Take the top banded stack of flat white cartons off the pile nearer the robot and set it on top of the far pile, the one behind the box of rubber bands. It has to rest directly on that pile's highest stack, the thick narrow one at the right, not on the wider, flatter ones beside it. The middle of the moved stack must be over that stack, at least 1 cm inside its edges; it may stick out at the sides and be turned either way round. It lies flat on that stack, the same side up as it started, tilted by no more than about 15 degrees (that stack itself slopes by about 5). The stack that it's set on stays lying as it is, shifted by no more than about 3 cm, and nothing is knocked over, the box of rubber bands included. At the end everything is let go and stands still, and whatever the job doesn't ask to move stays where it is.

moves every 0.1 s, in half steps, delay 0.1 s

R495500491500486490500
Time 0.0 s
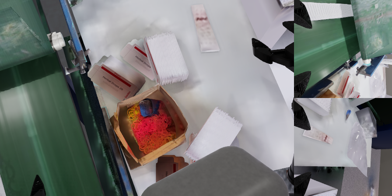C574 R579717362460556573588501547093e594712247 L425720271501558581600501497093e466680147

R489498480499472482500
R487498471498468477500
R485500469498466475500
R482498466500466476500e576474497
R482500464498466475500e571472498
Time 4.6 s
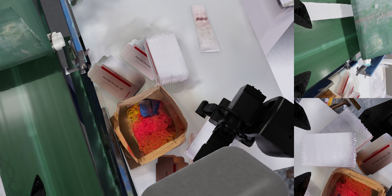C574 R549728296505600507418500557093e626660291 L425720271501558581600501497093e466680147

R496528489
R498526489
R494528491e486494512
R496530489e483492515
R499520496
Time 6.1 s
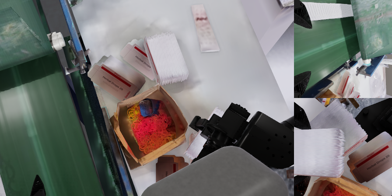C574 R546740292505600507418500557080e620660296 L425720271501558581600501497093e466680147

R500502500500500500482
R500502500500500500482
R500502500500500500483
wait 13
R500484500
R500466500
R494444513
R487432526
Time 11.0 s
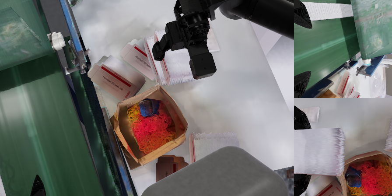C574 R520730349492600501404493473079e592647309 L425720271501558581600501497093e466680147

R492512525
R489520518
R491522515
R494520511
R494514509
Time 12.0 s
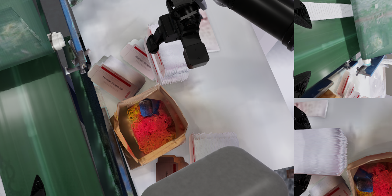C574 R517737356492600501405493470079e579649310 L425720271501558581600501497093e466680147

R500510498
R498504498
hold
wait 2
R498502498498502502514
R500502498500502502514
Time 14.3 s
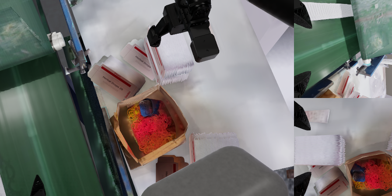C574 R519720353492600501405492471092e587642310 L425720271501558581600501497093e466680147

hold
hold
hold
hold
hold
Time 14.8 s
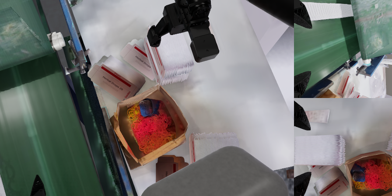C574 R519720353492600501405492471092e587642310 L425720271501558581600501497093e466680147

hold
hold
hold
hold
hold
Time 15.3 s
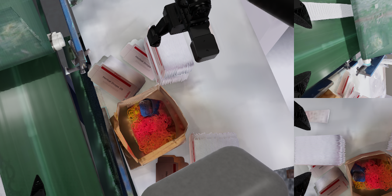C574 R519720353492600501405492471092e587642310 L425720271501558581600501497093e466680147

done
